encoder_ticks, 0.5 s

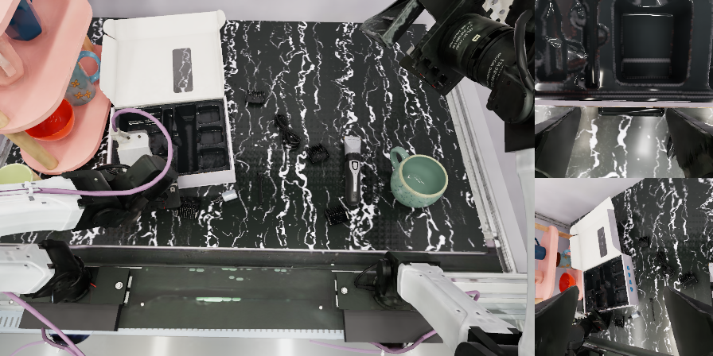R joints -1 57 80 -47 -18 36, 273 -233 392, 87 32 -38, 0 -77 -64, 86. L joints -50 71 25 -20 -37 -51, 199 191 33, 67 13 -73, 17 -99 -3, 86. Camera -103 -67 724, 45 0 -90, 2 -100 1
2042,2695,2962,1511,1838,2453,86,1477,2851,2327,1816,1630,1463,86

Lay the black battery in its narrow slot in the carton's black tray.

2042,2695,2962,1511,1838,2453,86,1480,2895,2289,1913,1618,1477,86
